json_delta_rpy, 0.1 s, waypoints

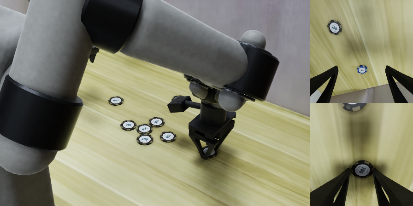R 451 -121 12, 0 1 -100, 100 0 0, 44. L 430 273 113, 1 -1 -100, -94 34 -1, 88. Camera -343 -554 768, 66 49 -57, 60 -80 0

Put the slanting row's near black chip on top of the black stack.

{"right": {"position": {"x": 0.0, "y": 0.0, "z": -0.2}, "rotation": {"roll": 0.5, "pitch": -0.2, "yaw": 0.2}, "grip": 0.36}, "left": {"position": {"x": 0.1, "y": -0.2, "z": -0.6}, "rotation": {"roll": 0.1, "pitch": 0.2, "yaw": -0.1}, "grip": 1.00}}
